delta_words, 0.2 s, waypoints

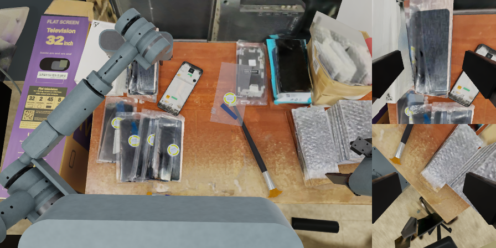R 353 772 152, -19 97 17, 67 0 74, 88. L -113 843 443, -3 96 27, 100 4 -2, 88. Camera 927, 0 95 30, 100 0 0

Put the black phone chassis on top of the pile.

R right 1 tipaway 0 open 1 L right 5 near 5 tipaway 0 close 1
